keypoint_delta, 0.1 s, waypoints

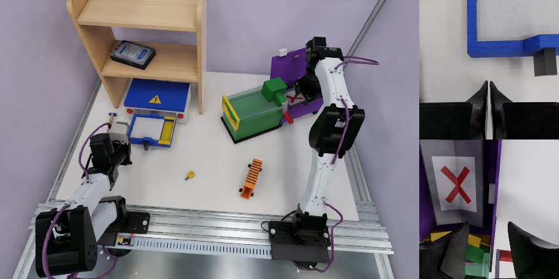R 379 729 641, 32 91 25, 44 9 -89, 51. L -295 834 458, 10 55 83, 99 0 -13, 0. Camera 888, 2 85 52, 100 -2 0

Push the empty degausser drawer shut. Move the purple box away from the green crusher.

R496511501514503484507495490 L506497505497488508496487507
